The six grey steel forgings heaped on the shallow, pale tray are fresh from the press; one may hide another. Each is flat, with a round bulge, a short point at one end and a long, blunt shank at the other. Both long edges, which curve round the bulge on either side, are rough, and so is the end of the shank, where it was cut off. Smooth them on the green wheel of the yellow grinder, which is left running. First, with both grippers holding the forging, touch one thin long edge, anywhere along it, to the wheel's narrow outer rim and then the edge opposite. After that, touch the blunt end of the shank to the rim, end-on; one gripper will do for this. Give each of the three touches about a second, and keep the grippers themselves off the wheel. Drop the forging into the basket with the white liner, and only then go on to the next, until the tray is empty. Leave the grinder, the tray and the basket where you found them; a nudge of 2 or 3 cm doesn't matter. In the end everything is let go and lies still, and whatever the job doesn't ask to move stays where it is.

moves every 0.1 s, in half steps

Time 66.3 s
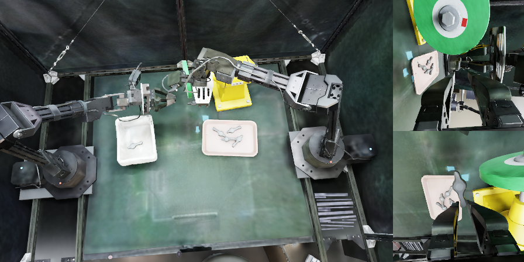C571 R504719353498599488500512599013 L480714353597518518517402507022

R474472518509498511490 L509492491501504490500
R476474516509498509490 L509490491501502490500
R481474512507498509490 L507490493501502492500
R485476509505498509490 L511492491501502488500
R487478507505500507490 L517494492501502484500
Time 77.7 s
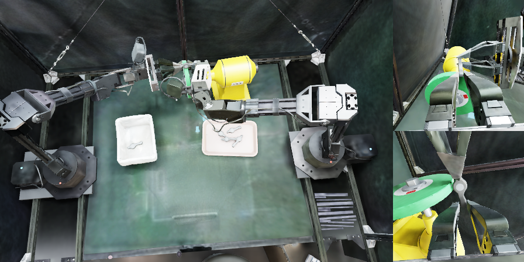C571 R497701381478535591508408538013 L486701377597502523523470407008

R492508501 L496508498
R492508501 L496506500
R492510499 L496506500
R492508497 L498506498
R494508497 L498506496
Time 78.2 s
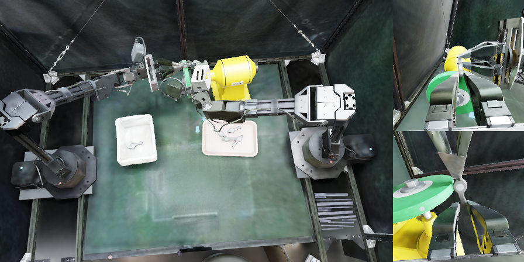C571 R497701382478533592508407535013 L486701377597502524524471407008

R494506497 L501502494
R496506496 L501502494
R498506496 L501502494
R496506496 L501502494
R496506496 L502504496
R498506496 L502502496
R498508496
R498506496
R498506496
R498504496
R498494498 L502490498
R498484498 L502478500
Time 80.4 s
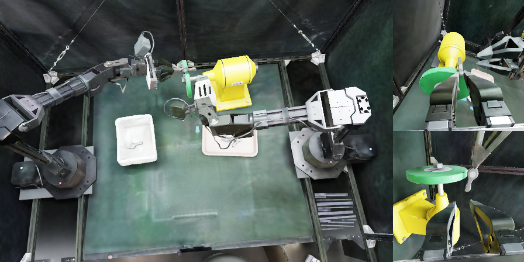C571 R501701364478544587486410541024 L485698372595527517525469408008

R548516460488492479500 L492452501510496525493
R554526463486490475500 L495452493509496529493
R549524472488492477500 L496452496510496523493
R549530472488492477500 L496454496512496523493
R553540473488490475500 L494458497510494527493
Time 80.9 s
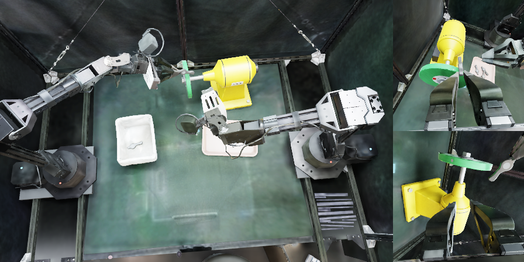C571 R509708355480555581465419546024 L484696368586547518533475409008

R546534478490490477500 L496458500510494523493
R546538480488488477500 L498458498510494525493
R548548480484486472500 L498460498509492529493
R541538486488488479500 L500462502510494523493
R539538488486486479500 L502464502510492525493
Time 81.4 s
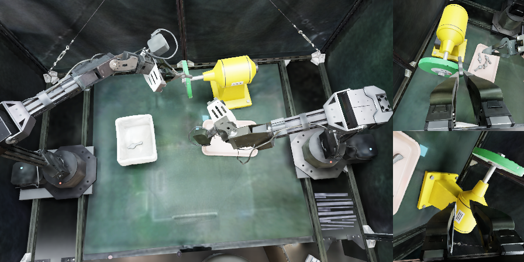C571 R516718350483564574446430548024 L484693363574564520540483410008

R539542490484482472500 L502472504507486531493
R539546494481478468500 L508476499509482535493
R536542497481476468500 L512478495511480535493
R534534503481476470500 L512478499513478533493
R532530505480476472500 L512480501515474532493
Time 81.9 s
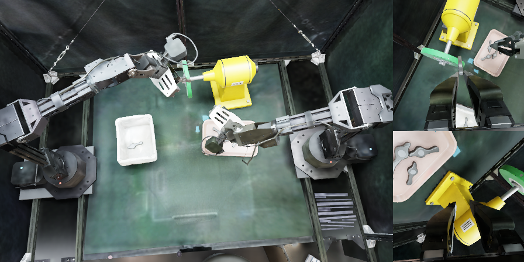C571 R522728345485578561421454540024 L486693359548582531555500416008

R528524507478476474500 L512482501518470528493
R524522506478476474500 L512484503520468526493
R522518506478474474500 L512484501522468522493
R520514506478474476500 L512484503522466520493
R516508505478472478500 L512486505525464516493
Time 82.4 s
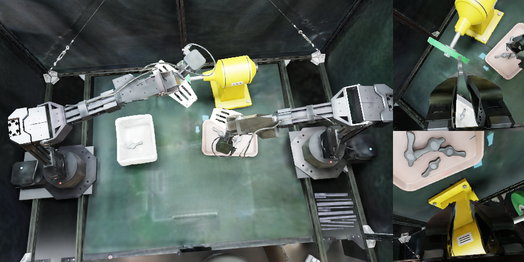C571 R526733345490588547406476525024 L488695356522585547569521430008

R512504505476472482500 L511488507527464515493
R508502505475472484500 L511488509527464511493
R506500505477472486500 L511488509527466509493
R506500505477470486500 L509486513524470504493
R508504505475470486500 L507484515522474500493
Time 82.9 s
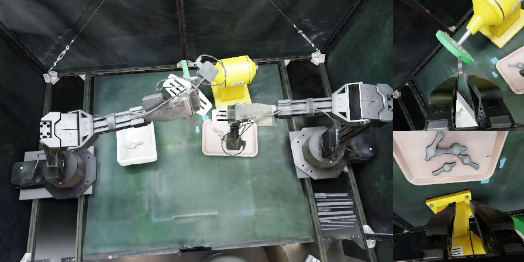C571 R528736344495596527400495498024 L491698354497576564579541455008

R508506505475470486500 L505482516518478498493
R508510505473470487500 L503482516516482495493
R508510503473468487500 L503482516514484495493
R508510503473468489500 L503482516514484495493
R508510503473468491500 L503482516511488495493
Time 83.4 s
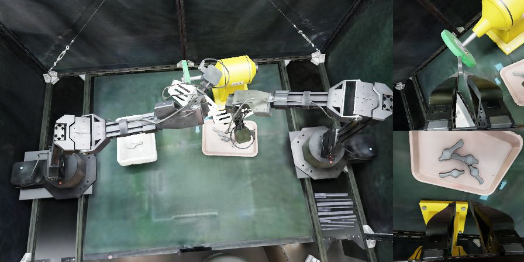C571 R529738343500600509405503469024 L492699354488570570582547468008

R508512503473468491500 L500482518507494493493
R506506505480482496500 L498484522505496492493
R502500504490494499500 L496486526505496492493
R501498506 L493490528505496494493
R499496506 L491492529505496494493
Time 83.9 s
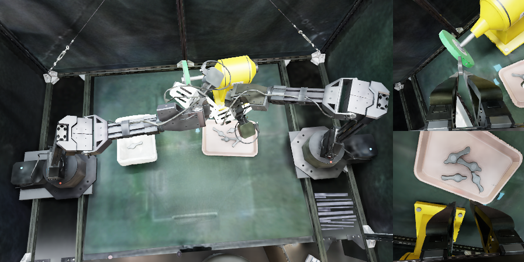C571 R530740343502600500410502457024 L493700353489570571582546467008

R499496506 L489488533505494494493
R499496506 L487484537505494494493
R501498506 L487482537505492494493
R502500504 L484482539505492494493
L484482539505492494493
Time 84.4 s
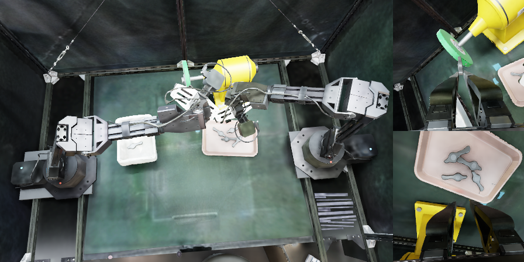C571 R530739343502600499409501458024 L493701353489570571582547467008

L484480539505492492493
L485480537505492494493
L485482537504492496493
L485482535502492496493
L485484535502492496493
L485484535502492496493
L485484535502492496493
L485484533502492496493
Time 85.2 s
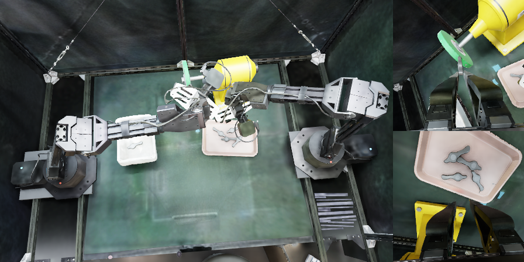C571 R530739343502600499409501458024 L494700353490570571583546467008

L485484533502494496493
L485486533502494496493
L482476518499490494493
L482470500495488491493
L464478479484482482493
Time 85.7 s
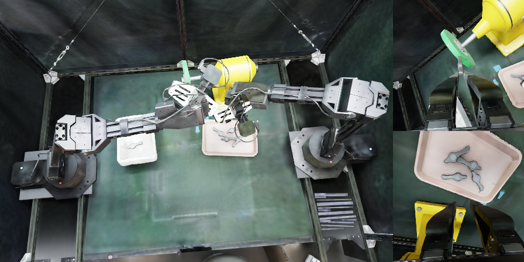C571 R530739343502600499409501458024 L492699354489571570584544469008

L452486457476478474493
L441500446474480474493
L437510440476484476493
L447516447480490480493
L446518449480490482493
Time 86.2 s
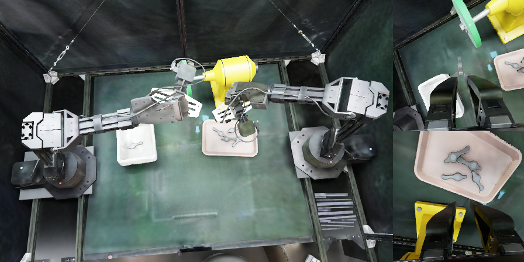C571 R530739343502600499409501458024 L479701345492584554595524478008

L442524449480488482493
L448522451482490482493
L446524451480490482493
L445526447478488480493
L448526451480488482493
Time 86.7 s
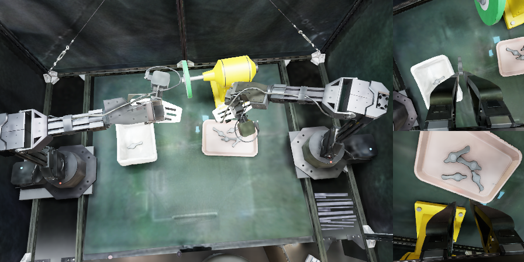C571 R530739343502600499409501458024 L466707336499592540599507486008

R486506497500496500500 L448526451480488482493
R472512495500494500500 L444530449480488482493
R468516493500492500500 L448530451479490486493
R469516491500490500500 L450534451479490484493
R469514489500488500500 L446540449477488484493
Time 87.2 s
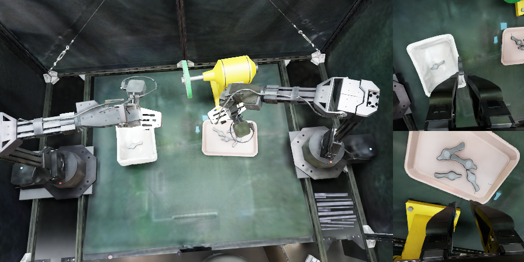C571 R526742343502600499411501455024 L455711328507596528600494494008

R473512489500488500500 L452536453479488484493
R479512492500488500500 L456548456479488486493
R480512494500488500500 L460560458477488484493
R482510494500490500500 L465560463479488486493
R485510493500488500500 L476568472477488484493
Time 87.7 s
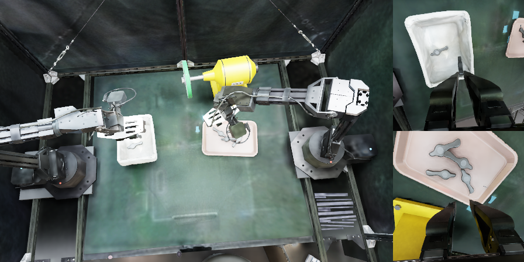C571 R521745343503600498415502448024 L444721320519597514598480508008

R483508492500488502500 L486580477475486484493
R487506493500490502500 L493566483479490488493
R488506495500490502500 L497558488488496495493
R489508493500486500500 L501556490494500499493
R487510493500484500500 L501544490
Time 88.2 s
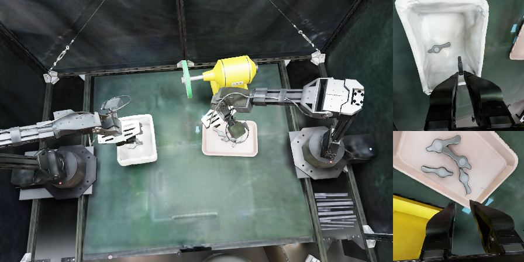C571 R519747342503600499419501441024 L443733319526596507595473517008

R487510491500484500500 L503526490
R487510491500486500500 L501516492498504504516
R487510493500484502500 L501512492498504504516
R489512493500484502500 L501496490496504504513
R489510493500486502500 L499484490
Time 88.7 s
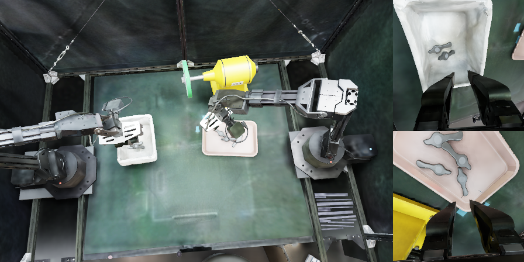C571 R517750342502600499426501433024 L443734319526596507595473517022

R491506493500490500500 L503482494
R493504493500492500500 L508474499
R494502495500494500500 L510472499
R495502493500494500500 L510472499
R495502493 L510474499
